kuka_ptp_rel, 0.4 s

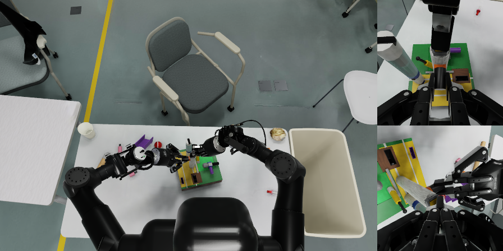R joints 92 -10 -24 58 -2 40 -10, 386 35 247, -5 63 -78, -2 78 63, 0. L joints -69 36 0 -85 -61 14 26, 377 74 202, 18 -69 -70, -97 -25 0, 19. Camera 28 29 1372, 41 3 -91, 6 -100 0

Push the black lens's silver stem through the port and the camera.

R: PTP_REL {A1 4.45, A2 -2.52, A3 0.74, A4 3.12, A5 4.30, A6 0.95, A7 -3.85}
L: PTP_REL {A1 -0.08, A2 0.06, A3 0.08, A4 -0.04, A5 0.01, A6 0.34, A7 -0.28}
L: GRIP(31.7)
